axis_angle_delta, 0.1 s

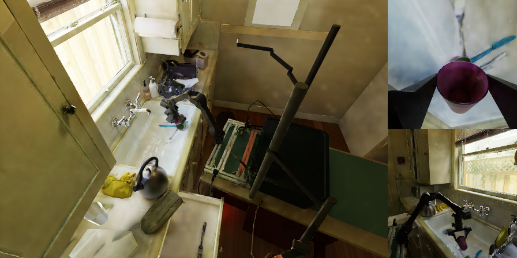R 397 -101 174, 2 -23 -97, 98 -19 6, 69. Camera -196 826 1250, 29 -61 -73, -90 -43 0

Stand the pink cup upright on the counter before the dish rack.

position: -0.4 -1.2 2.3; rotation: 0.08 -0.67 -0.74 10.2; gripper: 5.2
